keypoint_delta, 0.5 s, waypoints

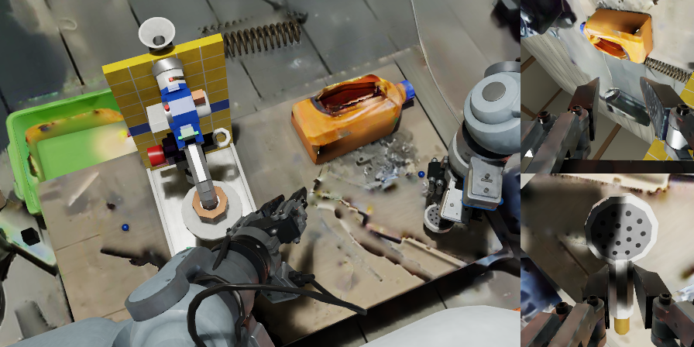R 297 941 340, 0 100 -1, -97 0 23, 20. L 41 744 274, 38 61 70, -80 59 -9, 34. Camera 984, 0 92 38, 100 0 0

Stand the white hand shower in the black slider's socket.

R446433488388488491435477496 L500500500504497500496503500
